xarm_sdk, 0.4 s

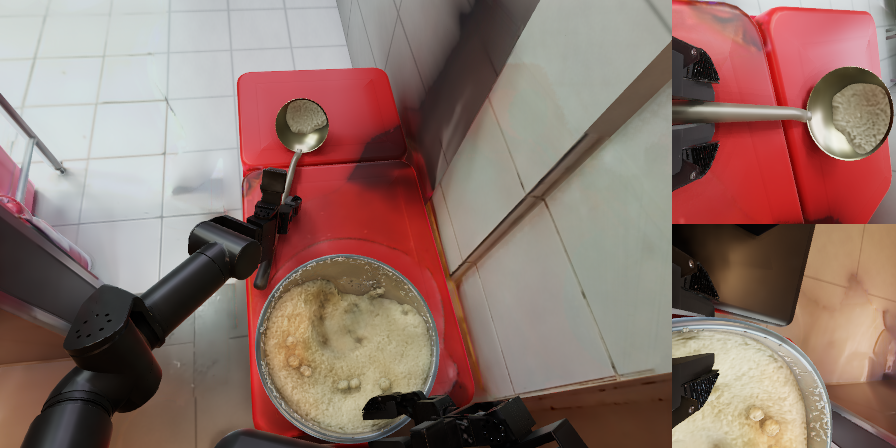R 158 -128 118, -1 66 -75, 98 17 14, 34. L 693 35 20, 75 -16 -64, -21 -98 0, 20. Camera 154 4 931, 45 -10 -89, -5 -100 8
right.set_servo_cartesian([157.7, -128.2, 117.6, 169.7, -40.5, 106.6])
right.set_gripper_position(348)
left.set_servo_cartesian([693.2, 35.0, 20.0, 179.8, -50.1, -11.9])
left.set_gripper_position(208)

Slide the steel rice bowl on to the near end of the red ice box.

right.set_servo_cartesian([155.3, -139.2, 129.9, 169.7, -40.5, 106.7])
right.set_gripper_position(351)
left.set_servo_cartesian([693.2, 35.3, 20.3, 179.9, -50.0, -11.9])
left.set_gripper_position(514)
